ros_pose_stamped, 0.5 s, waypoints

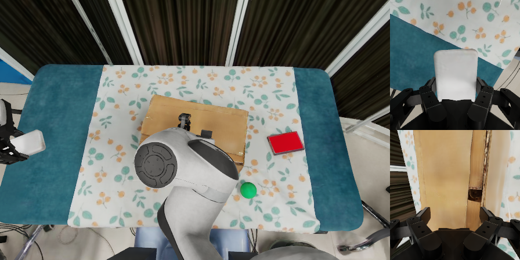R 460 29 238, 44 -7 -89, -89 12 -45, 85. L 414 516 242, 0 0 -100, -90 -43 0, 66. Camera 256 -13 839, 36 2 -93, 4 -100 -1
right_pose: {position: {x: 0.4604, y: 0.0291, z: 0.2383}, orientation: {x: -0.640, y: 0.733, z: -0.175, w: 0.149}}
right_gripper: {position: 0.0850}
left_pose: {position: {x: 0.4144, y: 0.5156, z: 0.2421}, orientation: {x: 0.847, y: -0.532, z: -0.002, w: 0.001}}
left_gripper: {position: 0.0656}

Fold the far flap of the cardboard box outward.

right_pose: {position: {x: 0.4742, y: 0.0316, z: 0.2328}, orientation: {x: -0.635, y: 0.729, z: -0.193, w: 0.167}}
left_pose: {position: {x: 0.4145, y: 0.5155, z: 0.2420}, orientation: {x: 0.847, y: -0.532, z: -0.002, w: 0.001}}
left_gripper: {position: 0.0255}
